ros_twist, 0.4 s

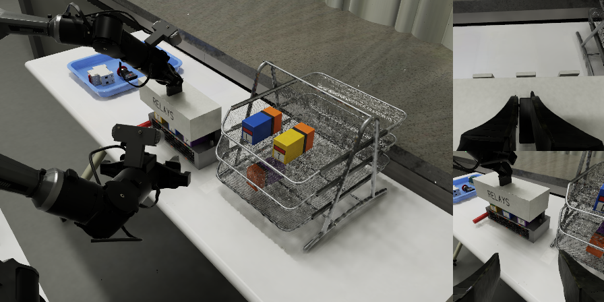R 304 -203 192, 73 61 -31, 65 -76 1, 53. L 491 31 194, 71 3 -70, 2 -100 -3, 14. Camera 4 -789 704, 49 63 -61, 79 -61 1

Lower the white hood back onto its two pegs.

right_twist: {linear: {x: 0.000, y: 0.000, z: 0.000}, angular: {x: 0.00, y: 0.00, z: 0.00}}
right_gripper: {position: 0.054}
left_twist: {linear: {x: -0.001, y: -0.001, z: -0.031}, angular: {x: 0.00, y: 0.00, z: 0.00}}
left_gripper: {position: 0.000}
